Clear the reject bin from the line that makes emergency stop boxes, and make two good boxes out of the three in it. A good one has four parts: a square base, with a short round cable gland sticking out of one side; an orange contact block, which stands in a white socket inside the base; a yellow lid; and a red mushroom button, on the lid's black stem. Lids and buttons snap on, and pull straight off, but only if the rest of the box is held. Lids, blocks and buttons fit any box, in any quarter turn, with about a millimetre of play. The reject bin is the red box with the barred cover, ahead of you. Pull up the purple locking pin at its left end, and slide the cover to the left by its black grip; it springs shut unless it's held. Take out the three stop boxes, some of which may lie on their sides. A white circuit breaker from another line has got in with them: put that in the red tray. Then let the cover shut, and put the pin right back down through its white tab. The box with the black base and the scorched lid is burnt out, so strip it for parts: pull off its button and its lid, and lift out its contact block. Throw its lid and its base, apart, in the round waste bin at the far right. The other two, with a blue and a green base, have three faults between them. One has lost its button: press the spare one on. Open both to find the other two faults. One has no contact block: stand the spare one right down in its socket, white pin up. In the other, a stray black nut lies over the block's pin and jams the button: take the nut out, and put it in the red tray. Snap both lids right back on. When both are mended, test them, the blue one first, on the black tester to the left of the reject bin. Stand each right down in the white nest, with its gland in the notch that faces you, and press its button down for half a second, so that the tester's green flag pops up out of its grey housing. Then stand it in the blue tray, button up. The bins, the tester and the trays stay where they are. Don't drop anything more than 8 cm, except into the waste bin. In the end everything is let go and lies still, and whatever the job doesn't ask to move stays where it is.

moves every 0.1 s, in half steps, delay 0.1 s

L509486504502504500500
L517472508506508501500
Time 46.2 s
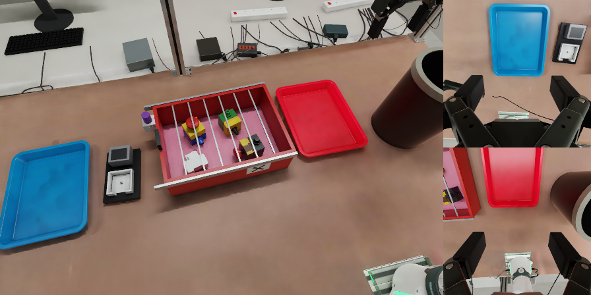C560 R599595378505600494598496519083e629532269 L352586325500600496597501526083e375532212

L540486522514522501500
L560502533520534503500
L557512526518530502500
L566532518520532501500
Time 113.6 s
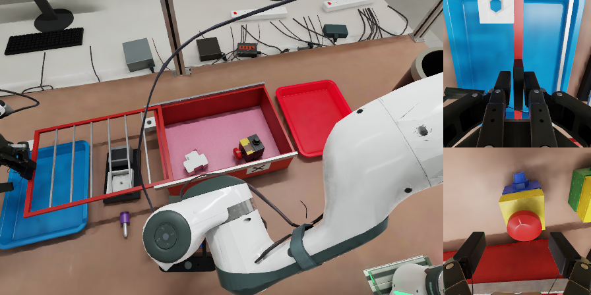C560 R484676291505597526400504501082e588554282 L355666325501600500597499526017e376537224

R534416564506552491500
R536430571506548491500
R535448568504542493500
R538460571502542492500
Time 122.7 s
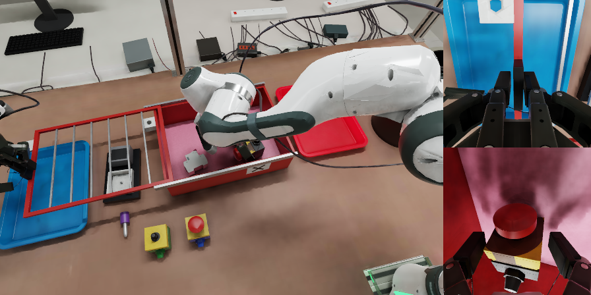C560 R522692353543590491468524592082e585579303 L355666325501600500597499526017e376537224

R502496500
R504496499
R505496497
R505496497
R505496497
R505498497
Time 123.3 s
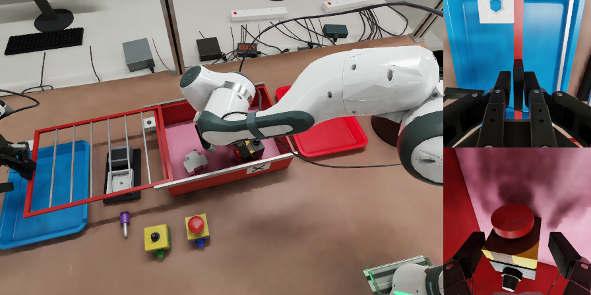C560 R522692353543590491468524592082e585579303 L355666325501600500597499526017e376537224

R502498499
hold
hold
hold
R500500498500498500460
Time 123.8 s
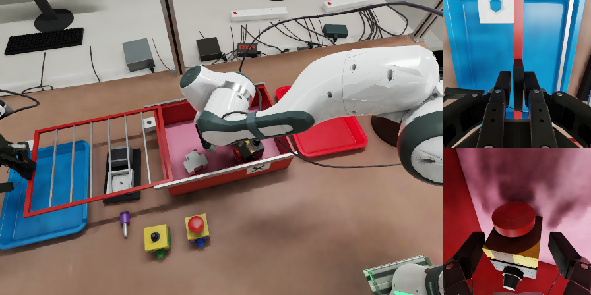C560 R522692353544590491468524592082e585579303 L355666325501600500597499526017e376537224

R500500498500498500460
R500500498500498500460
R500500500500498500460
R500500500500500500460
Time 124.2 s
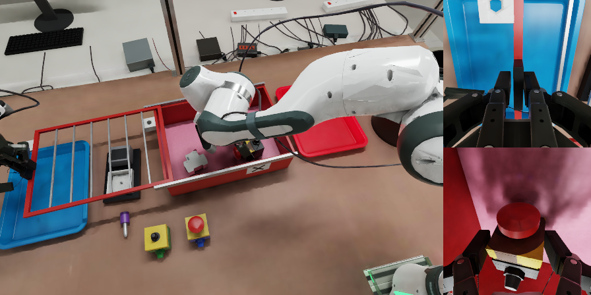C560 R522691353544589491468524592071e585579303 L355666325501600500597499526017e376537224

R500500500500500500460
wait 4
R500480500
R500462500
R500432500
R500406500
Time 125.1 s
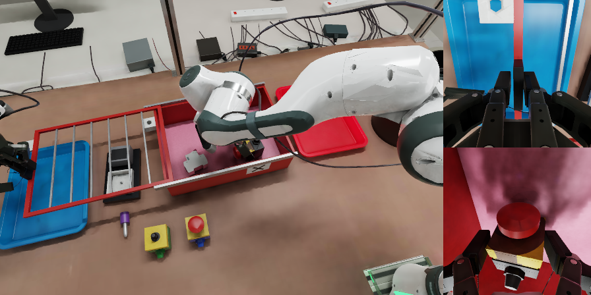C560 R522691353544589491468524592071e585578303 L355666325501600500597499526017e376537224

R501386496
R502378492
R505382487498508508490
R511390480496516516490
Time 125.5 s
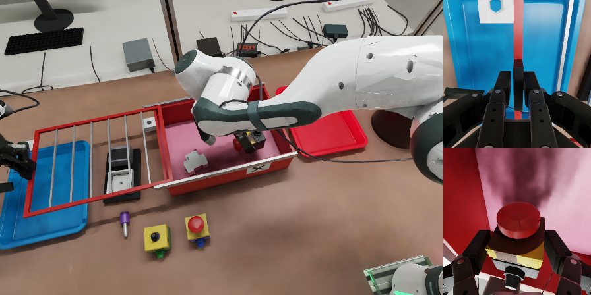C560 R522678355544589494468523592071e587574301 L355666325501600500597499526017e376537224

R519402474494528525490
R532414471492536531490
R539422468493544535490
R544428465497546538490
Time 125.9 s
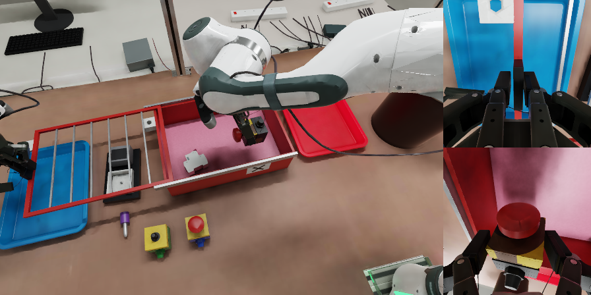C560 R521665355533594487475522594071e593564299 L355666325501600500597499526017e376537224

R545428458497548536490
R545426451500548535490
R548422440503550530490
R550418432504554528490
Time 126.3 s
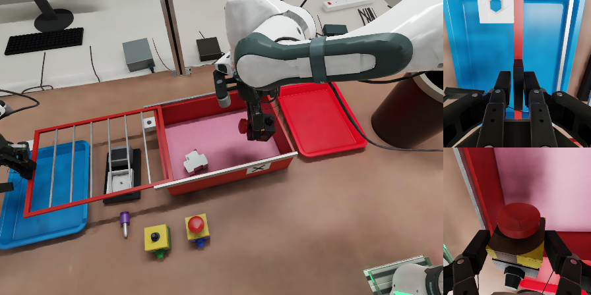C560 R525655353511597480491521597071e606551294 L355666325501600500597499526017e376537224

R552426416507556520490
R552436406509558513490
R546458423511544507490
R537480418509546504490
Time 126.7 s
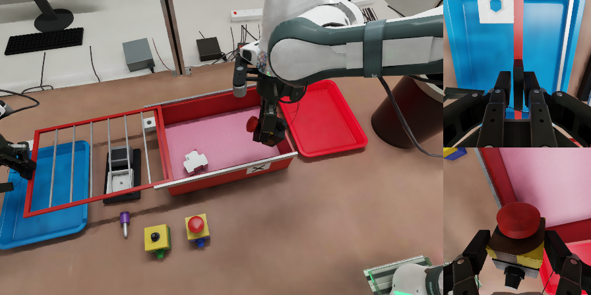C560 R529645344497598480511520597071e616539280 L355666325501600500597499526017e376537224

R529496415509550504490
R522514409509556504490
R519526406511558505490
R518520428512546503490
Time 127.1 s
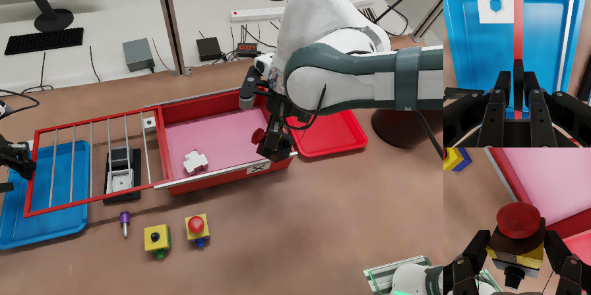C560 R531645332492598483531518593071e619533267 L355666325501600500597499526017e376537224

R515526432513546505490
R508530434515546508490
R504528443514544510490
R503536439516544512490
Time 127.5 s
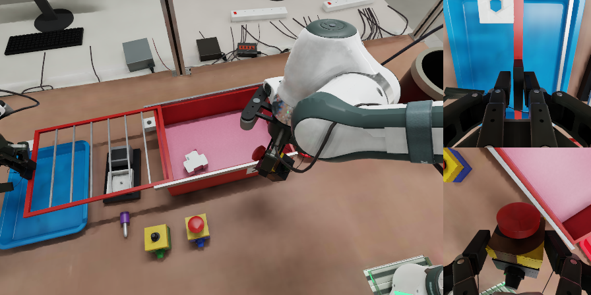C560 R531651321488599489547515587071e620531257 L355666325501600500597499526017e376537224

R499540438519546515490
R503530453519540515490
R503534453523542516490
R502536459528544519490
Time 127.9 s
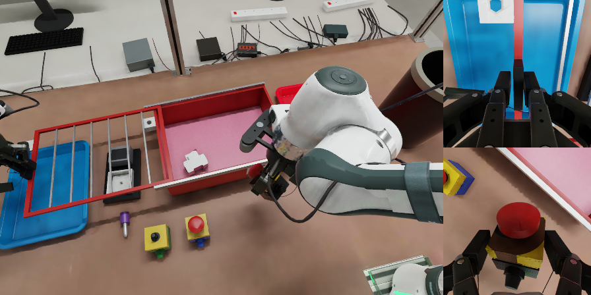C560 R528659311482598498560513579071e620530250 L355666325501600500597499526017e376537224

R497538460533548525490
R497540460536546528490
R499538469539544526490
R502536482541542525490
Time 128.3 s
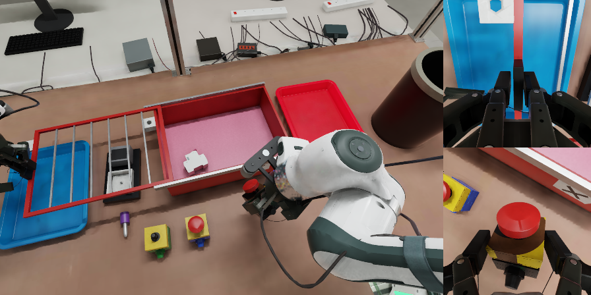C560 R523667302471595514572511569071e619531246 L355666325501600500597499526017e376537224

R502534499545540526490
R503536511550542525490e386574309
R502542515556542524490e371610262
R506550518563544522490e369654221
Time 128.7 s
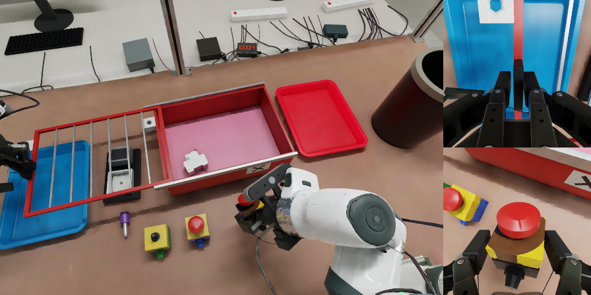C560 R518670295462588529579514560071e612534236 L355666325501600500597499526017e376537224

R510556527569544521490e382700193
R512552544574542518490e412744186
R499532562577536521490
R477506567576532527490
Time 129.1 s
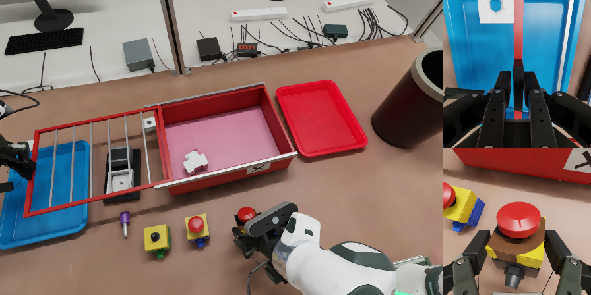C560 R518680289464577553588508548071e600551205 L355666325501600500597499526017e376537224

R457490557573526530490
R449484547569524529490
R455486542559518527490e576786385
R463484540547514526490e565740427
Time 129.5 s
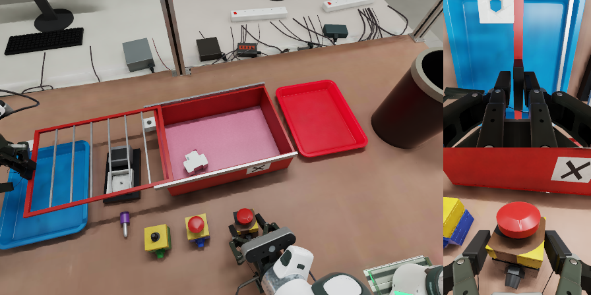C560 R516686291468556576593502537071e602585177 L355666325501600500597499526017e376537224

R473484543538510522490
R483480543527506517490
R492478541517506514490
R499476539511506513490
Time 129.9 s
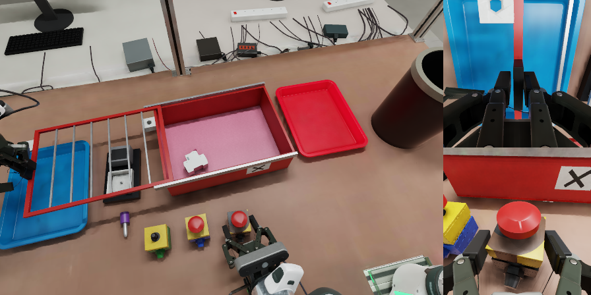C560 R511688292467542585593502536070e610609169 L355666325501600500597499526017e376537224

R504474534507506512490
R506474532505506512490
R506480532505506512490
R505488530506506510490
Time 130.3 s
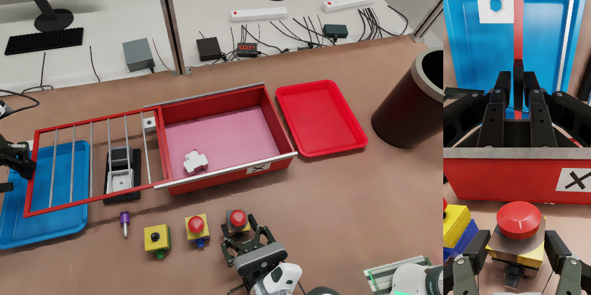C560 R511687293467540585594503535070e610612169 L355666325501600500597499526017e376537224

R504492526507504506490
R503500521507502506490
R500506516505500503490
R499504514505500503490e493516502
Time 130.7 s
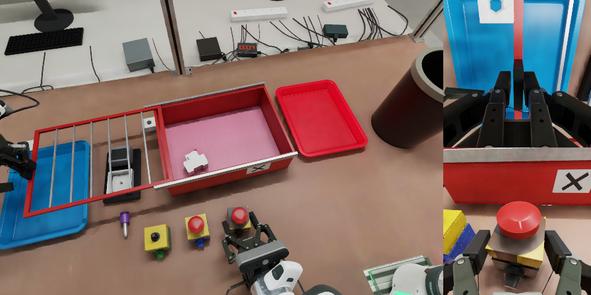C560 R512688295468539586594504533070e610614169 L355666325501600500597499526017e376537224

R499502514e493512502
R499502512
R501502513
R501502513
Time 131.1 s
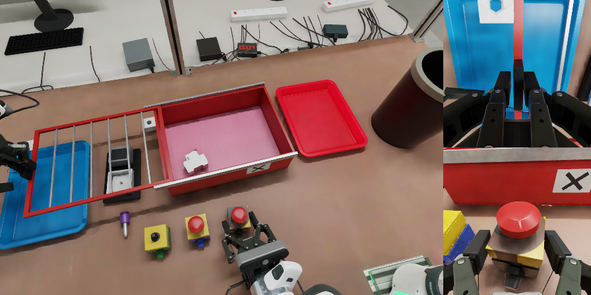C560 R511688295468538587594505533070e610615169 L355666325501600500597499526017e376537224

R501502513
R501502513
R501502511
R502502509
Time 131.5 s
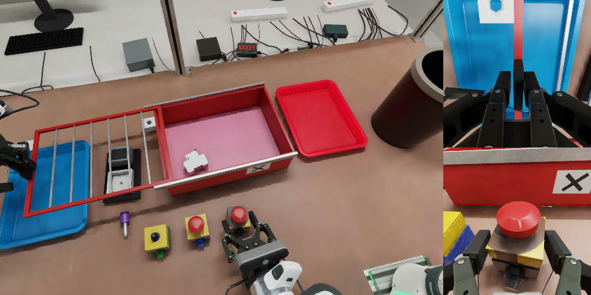C560 R511688296468537587594505533070e610615169 L355666325501600500597499526017e376537224

R501502504
hold
hold
R501502496
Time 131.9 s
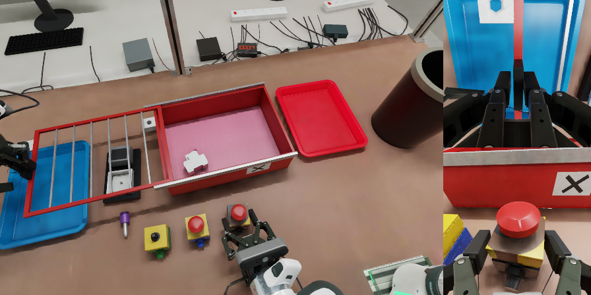C560 R511688297467536587594505533070e609616169 L355666325501600500597499526017e376537224

R501502496
R501502496
R501502496
R501502496
R501502496
R501502496
R501502496
R501502496
R501502496498500500514
R501502496498500500513
R501502496498500500513
R500500498498500500508
